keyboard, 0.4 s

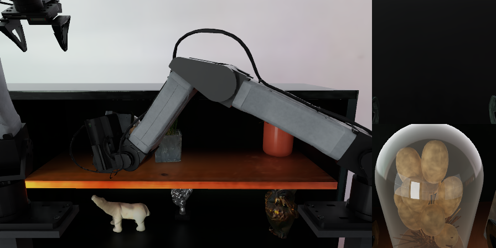R -165 227 758, 8 7 99, 100 -2 -8, 98. L -351 -42 687, 1 89 46, 100 0 -1, 98. Camera 494, 0 22 98, 100 0 0

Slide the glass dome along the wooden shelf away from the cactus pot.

R> f1 w5 x4
